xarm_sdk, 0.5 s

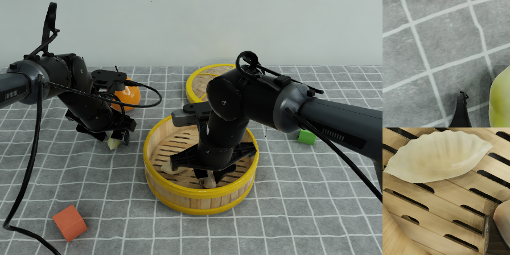R 387 6 36, 13 7 -99, 25 -97 -4, 23. L 512 205 19, 29 -15 -94, -30 -95 6, 54. Camera 16 41 503, 73 -1 -68, 0 -100 0
right.set_servo_cartesian([386.7, 5.7, 36.2, -177.9, -8.5, 14.3])
right.set_gripper_position(192)
left.set_servo_cartesian([511.7, 204.8, 19.3, 176.5, -18.8, -16.6])
left.set_gripper_position(462)

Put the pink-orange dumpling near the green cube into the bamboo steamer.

right.set_servo_cartesian([386.1, 6.8, 36.2, -177.6, -8.4, 14.4])
right.set_gripper_position(480)
left.set_gripper_position(127)
